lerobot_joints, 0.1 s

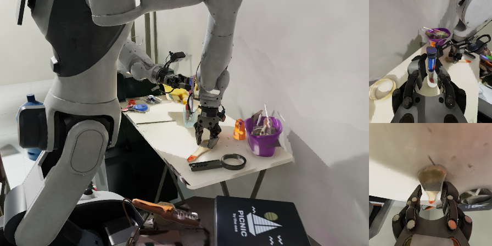R joints 17 -75 -68 -93 44 15 31, 308 -213 12, -16 -9 -98, 52 -86 0, 48. L joints 38 -42 7 -101 35 5 25, 365 3 168, 50 -85 -15, -85 -52 10, 17. Camera -223 -1046 536, 43 81 -41, 88 -47 0
{"right_j1.pos": 16.9, "right_j2.pos": -74.9, "right_j3.pos": -68.2, "right_j4.pos": -92.9, "right_j5.pos": 44.1, "right_j6.pos": 15.2, "right_j7.pos": 31.3, "right_grip.pos": 40, "left_j1.pos": 38.1, "left_j2.pos": -42.1, "left_j3.pos": 6.9, "left_j4.pos": -101.2, "left_j5.pos": 35.3, "left_j6.pos": 5.0, "left_j7.pos": 25.1, "left_grip.pos": 14}

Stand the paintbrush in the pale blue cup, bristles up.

{"right_j1.pos": 16.9, "right_j2.pos": -74.8, "right_j3.pos": -68.4, "right_j4.pos": -92.9, "right_j5.pos": 44.0, "right_j6.pos": 15.3, "right_j7.pos": 31.2, "right_grip.pos": 23, "left_j1.pos": 39.6, "left_j2.pos": -42.9, "left_j3.pos": 6.0, "left_j4.pos": -99.6, "left_j5.pos": 36.0, "left_j6.pos": 4.6, "left_j7.pos": 25.5, "left_grip.pos": 0}
